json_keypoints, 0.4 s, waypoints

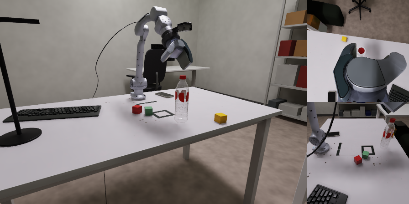R 478 6 274, 62 11 -78, 13 -99 -4, 101. Camera 1114 -517 334, -83 48 -28, 50 87 0
{"arm": {"points": [403.2, -7.6, 367.1, 469.9, 65.6, 276.2, 485.8, -54.5, 271.9]}}

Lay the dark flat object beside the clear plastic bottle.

{"arm": {"points": [382.2, 74.0, 329.5, 408.2, 149.9, 221.5, 469.2, 44.7, 231.1]}}
